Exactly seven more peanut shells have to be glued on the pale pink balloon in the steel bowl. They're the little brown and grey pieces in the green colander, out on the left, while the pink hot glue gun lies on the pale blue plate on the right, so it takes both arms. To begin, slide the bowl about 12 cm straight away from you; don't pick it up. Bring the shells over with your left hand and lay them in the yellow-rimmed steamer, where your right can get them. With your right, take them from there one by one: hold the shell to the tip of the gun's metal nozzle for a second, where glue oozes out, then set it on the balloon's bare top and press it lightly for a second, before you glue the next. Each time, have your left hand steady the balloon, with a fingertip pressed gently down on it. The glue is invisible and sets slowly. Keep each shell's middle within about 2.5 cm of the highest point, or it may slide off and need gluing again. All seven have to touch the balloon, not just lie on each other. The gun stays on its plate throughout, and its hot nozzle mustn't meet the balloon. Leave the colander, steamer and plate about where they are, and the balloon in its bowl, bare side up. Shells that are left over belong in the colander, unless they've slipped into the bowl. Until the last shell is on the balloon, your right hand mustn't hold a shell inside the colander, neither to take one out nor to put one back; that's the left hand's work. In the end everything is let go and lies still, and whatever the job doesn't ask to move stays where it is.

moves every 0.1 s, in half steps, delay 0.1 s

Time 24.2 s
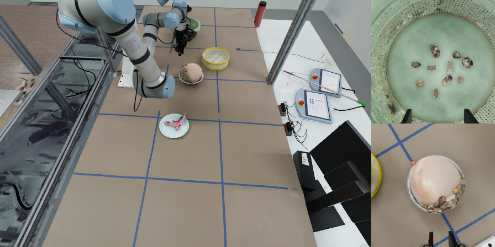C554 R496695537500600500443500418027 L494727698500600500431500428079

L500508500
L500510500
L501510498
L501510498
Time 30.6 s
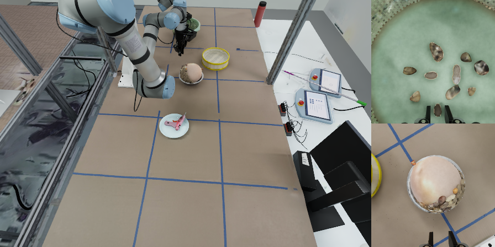C554 R496695537500600500443500418027 L495742697500600500430500428025

L500506500
L500506500
L500506500
L500506500
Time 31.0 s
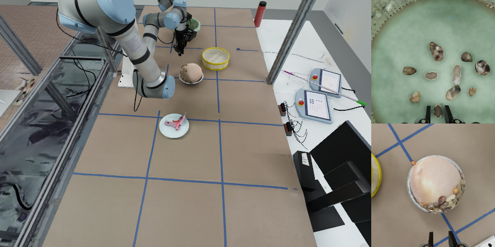C554 R496695537500600500443500418027 L495742697500600500430500428025

L500506500
L500506500
L500506500
L500506500
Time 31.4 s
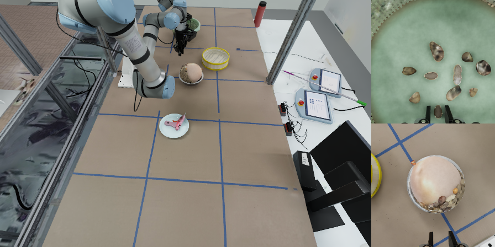C554 R496695537500600500443500418027 L495743697500600500430500428025

L500506500
L500506500
L501506498
L500500500
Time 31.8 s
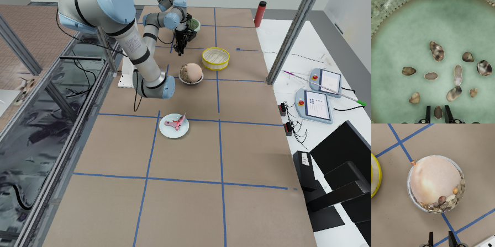C554 R496695537500600500443500418027 L495744697500600500430500428025

hold
L500498500
L500496500
L499494502
L499494502
L499496502
L499496502
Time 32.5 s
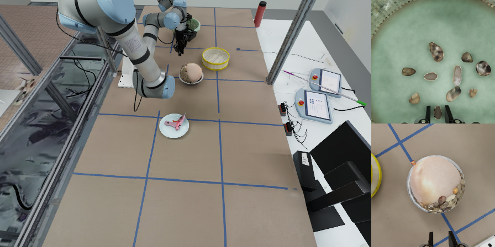C554 R496695537500600500443500418027 L495743697500600500430500428025

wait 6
L500502500
L501504498
L501506498
L501506498
L501504498
L501504496
hold
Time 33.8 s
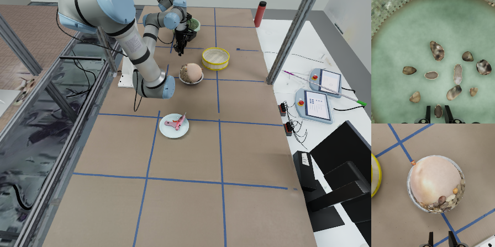C554 R496695537500600500443500418027 L495743697499600500430500428025

hold
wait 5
L499498502500500500475
L499498502500500500475
L499498502500500500475
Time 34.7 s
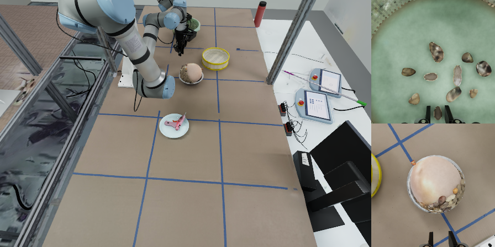C554 R496695537500600500443500418027 L495744697500600500430500428025

hold
L499500502500500500488
L499500502500500500490
L500500500500500500490
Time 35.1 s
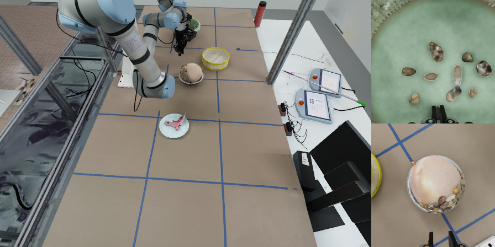C554 R496695537500600500443500418027 L495743697500600500430500428009

L500500500500500500490
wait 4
L500470500
L501442498
L512408481500502500490
L523382464500506500490
L541378435500508500490
L555380412500512500490
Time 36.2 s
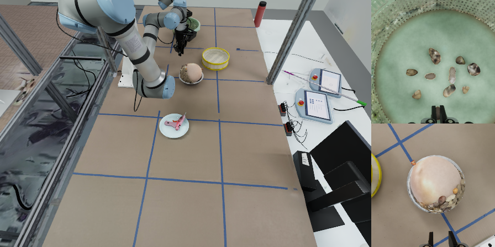C554 R496695537500600500443500418027 L496734695500600500430500429009

L566386395500514500490
L573392383500516500490
L574394379500516500490
L576396375500516500490
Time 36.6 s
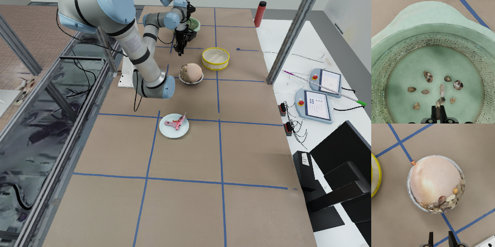C554 R496695537500600500443500418027 L505719682499600500425500433009

L576396375500516500490
L576396375498516499490
L578396376498516499490
L578396374498516499490
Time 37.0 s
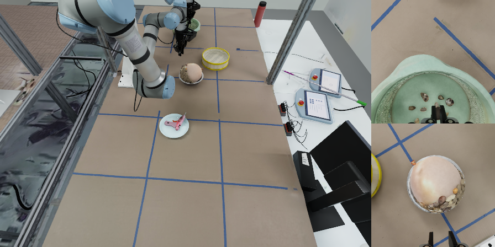C554 R496695537500600500443500418027 L513708669499600500422500438009

L578396374500518500490
L578396374500518500490
L576396375500518500490
L576396375500516500490
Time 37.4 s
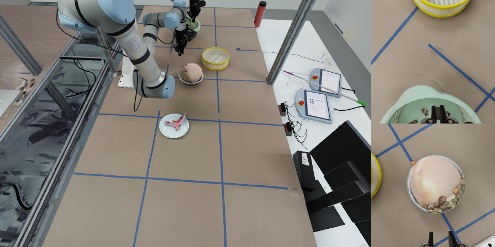C554 R496695537500600500443500418027 L522696654500600500417500444009

L557420406500512500490
L539444436500508500490
L521468463
L510484480
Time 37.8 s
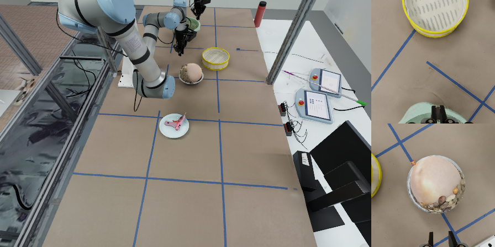C554 R496695537500600500443500418027 L529686642499600500414500448009

L506492490
L502496494
hold
hold
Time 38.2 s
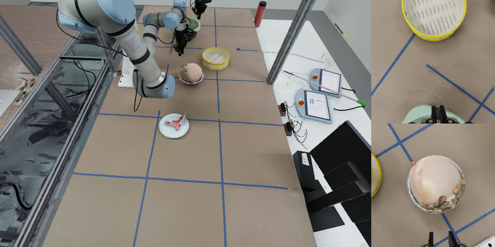C554 R496695537500600500443500418027 L531684640499600500414500449009

L499502504
L499502504
L499502504
hold
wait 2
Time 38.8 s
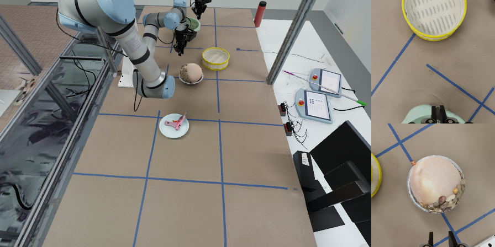C554 R496695537500600500443500418027 L530685640499600500414500449009

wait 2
L507508492
L529528477
L559558450
L588596419
L616628383
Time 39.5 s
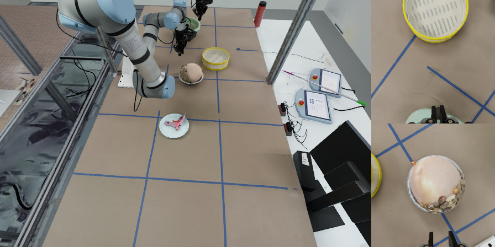C554 R496695537500600500443500418027 L535689637500600500414500449009

L633654351
L606626375
L606636355
L601642338
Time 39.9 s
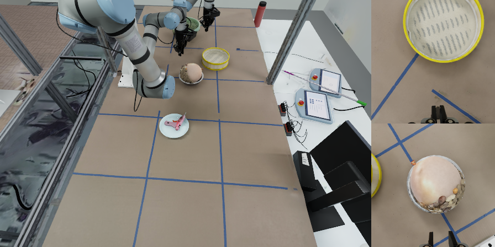C554 R496695537500600500443500418027 L549705622500600500414500449009

L598652315
L575622349
L564616345
L551606352
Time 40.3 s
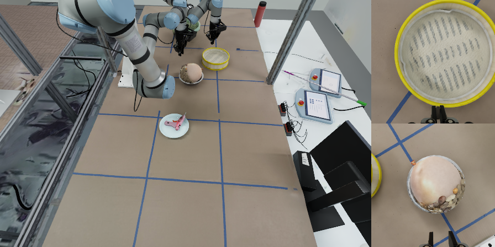C554 R496695537500600500443500418027 L560721602500600500414500449009

L541594361
L528576386
L517552421
L509532452
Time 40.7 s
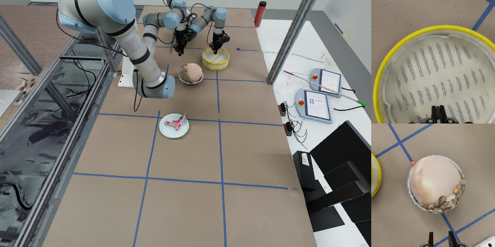C554 R496695537500600500443500418027 L565731587500600500414500449009

L504518474
L501508486
L499504493
hold
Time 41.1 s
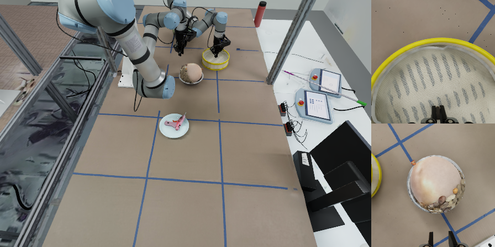C554 R496695537500600500443500418027 L566734584500600500414500449009

hold
L499498504
L499496504
L500496504
L500498504
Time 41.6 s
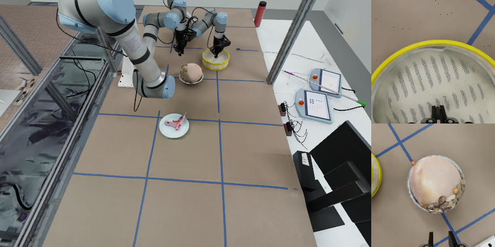C554 R496695537500600500443500418027 L566734583499600500414500449009

L500500504
hold
hold
hold
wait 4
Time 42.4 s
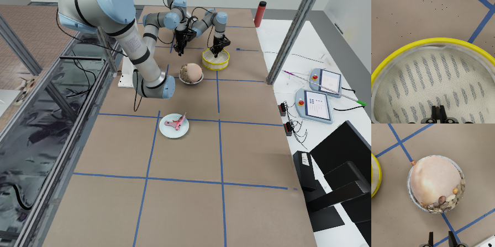C554 R496695537500600500443500418027 L566734584499600500414500449009

L500512496
L499522491
L499522491
L497520490500500500522
L497514492500500500522
L496508494500500500522
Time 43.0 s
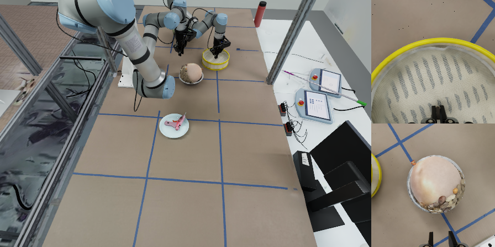C554 R496695537500600500443500418027 L566736584500600500414500449009

L496504494500500500522
L495502496500502500513
L495502496
L497502497
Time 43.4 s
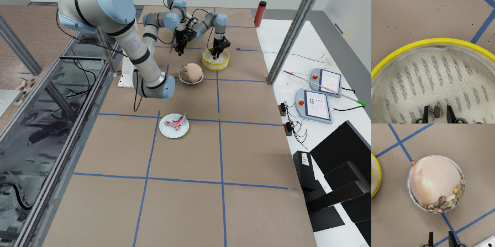C554 R496695537500600500443500418027 L566737583500600500414500449031

hold
hold
hold
hold
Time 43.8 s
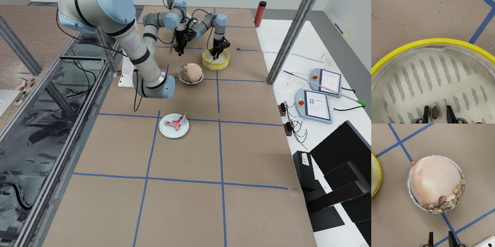C554 R496695537500600500443500418027 L565737583500600500414500449031

hold
L493476517500496500500
L484452530500492500500
L467428562500486500500
L455412592500480500500
L442402613500476500500
L435398625500474500500
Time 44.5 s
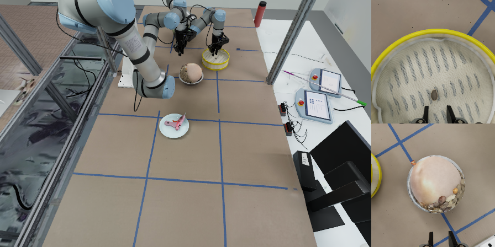C554 R496695537500600500443500418027 L562730588500600500416500446031

L430396631500472500500
L446420603500478500500
L446420603500478500500
L442418606500476500500
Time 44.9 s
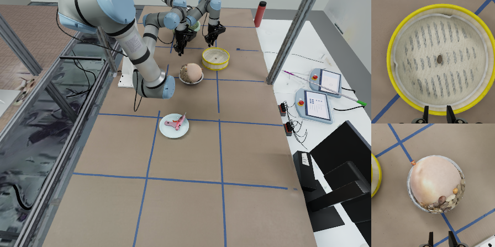C554 R496695537500600500443500418027 L554718602500600500422500437031

L439410615500474500500
L433402624500472500500
L429398629500472500500
L428396633500472500500
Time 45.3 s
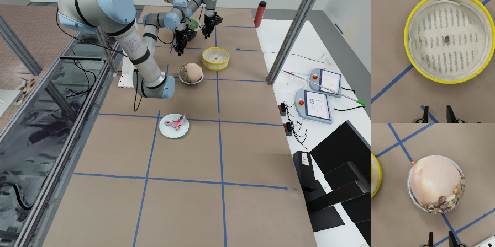C554 R496695537500600500443500418027 L546706617500600500430499429031

L444420602500478500500
L444420602500478500500
L443418604500478500500
L437410615500474500500
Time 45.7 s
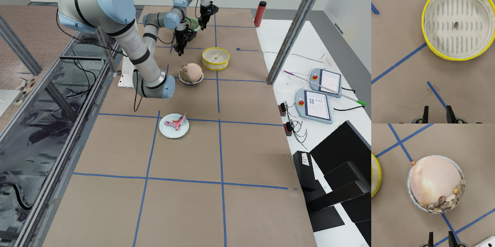C554 R496695537500600500443500418027 L540697629500600500436499423031

L431402623500472500500
L427398628500472500500
L426396630502472501500
L443420600502478501500
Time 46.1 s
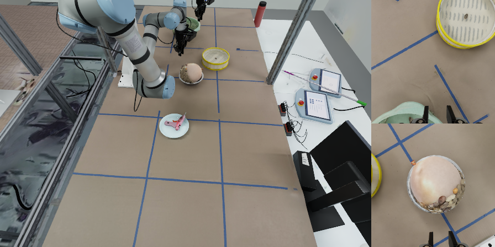C554 R496695537500600500443500418027 L532686643500600500444500417031

L443420600500478500500
L441420604500478500500
L436412612500476500500
L449430589500480500500
